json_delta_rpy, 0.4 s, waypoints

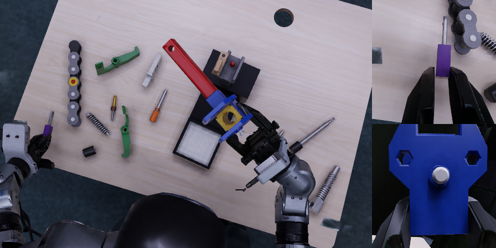R 270 -15 329, 31 85 43, 78 -48 40, 40. L 146 355 57, 71 -2 -70, 19 -96 22, 12. Camera 112 11 1082, 16 5 -99, 32 -95 0

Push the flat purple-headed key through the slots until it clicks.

{"right": {"position": {"x": 0.4, "y": -1.7, "z": -2.1}, "rotation": {"roll": -4.6, "pitch": -10.9, "yaw": 1.1}, "grip": 0.00}, "left": {"position": {"x": 24.2, "y": -74.4, "z": 46.2}, "rotation": {"roll": -24.8, "pitch": -8.0, "yaw": -15.6}, "grip": 0.00}}
